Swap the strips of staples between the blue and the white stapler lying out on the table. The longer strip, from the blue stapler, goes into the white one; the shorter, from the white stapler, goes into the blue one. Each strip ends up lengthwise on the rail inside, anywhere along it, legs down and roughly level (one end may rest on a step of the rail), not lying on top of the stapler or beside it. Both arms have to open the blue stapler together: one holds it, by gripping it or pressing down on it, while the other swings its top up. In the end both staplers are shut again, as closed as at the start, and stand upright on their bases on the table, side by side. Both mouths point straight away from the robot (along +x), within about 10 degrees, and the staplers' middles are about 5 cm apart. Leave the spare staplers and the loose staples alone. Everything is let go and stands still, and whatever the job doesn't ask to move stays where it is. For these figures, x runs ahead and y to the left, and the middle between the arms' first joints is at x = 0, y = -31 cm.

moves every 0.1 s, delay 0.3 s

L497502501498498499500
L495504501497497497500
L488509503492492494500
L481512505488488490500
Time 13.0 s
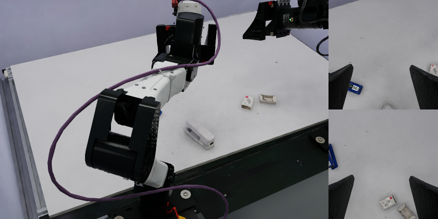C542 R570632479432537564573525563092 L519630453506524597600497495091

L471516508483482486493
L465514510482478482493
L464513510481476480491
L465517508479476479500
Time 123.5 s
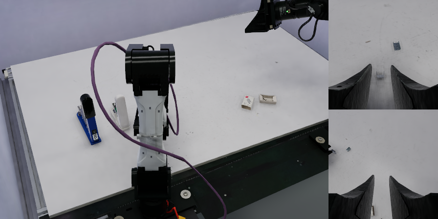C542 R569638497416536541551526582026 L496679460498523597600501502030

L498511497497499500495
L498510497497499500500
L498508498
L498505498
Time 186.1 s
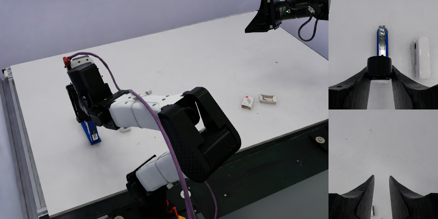C542 R569638497416536541551526582026 L450660426459546579589500546030

L500502504496499498490
L500505511489499494490
L500508516482499490490
L503510522475499486490
L507513522470499484490
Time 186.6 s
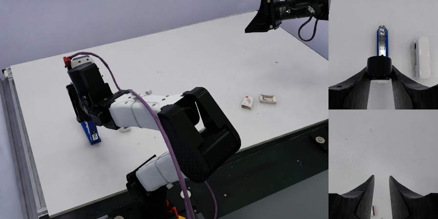C542 R569638497416536541551526582026 L450660426458547578589501547030

L514521515466498483490
L518525510464498482490
L519529503463497482490
L520532498461497481490
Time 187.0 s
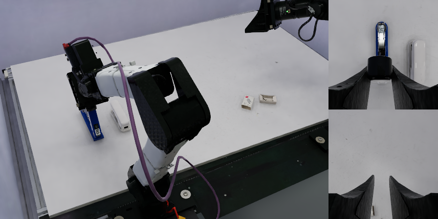C542 R569638497416536541551526582026 L450663436467566567590501544029

L519536491460497480490
L519539485458497479490
L519541479458498479490
L521541475459498479490
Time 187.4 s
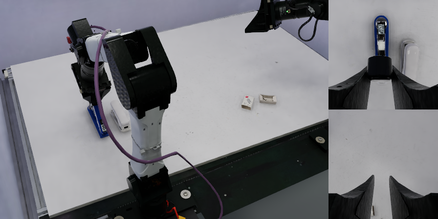C542 R569638497416536541551526582026 L452668445478588542590502543029

L522537470462498480490
L522531467464499482490
L519523468469499485490
L517515473473499487490
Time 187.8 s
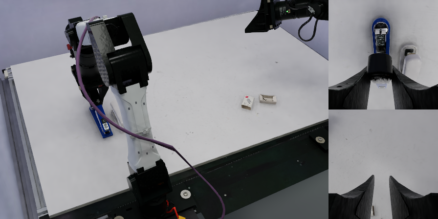C542 R569638497416536541551526582026 L452678448491598516590501543029

L513506478480499491490
L512503479484499493490
L512503479487499495490
L512503480488500495490
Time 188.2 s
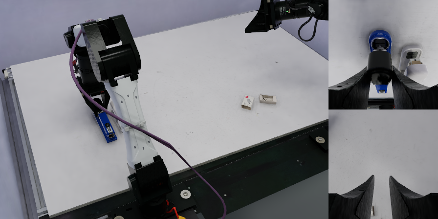C542 R569638497416536541551526582026 L454684446501600498590500544029

L512503480488500495490
L512503480488500495490
L512503480488500495490
L512503480488500495490
L512503480488500495490
L512503480488500495490
L511502480488500495490
L510502480489500496490
L509501481490500496490
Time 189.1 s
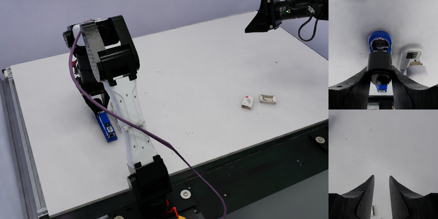C542 R569638497416536541551526582026 L454685446502600496590500544029

L508501482491500496490
L508501483492500496490
L508501484492500497490
L508501484492500497490
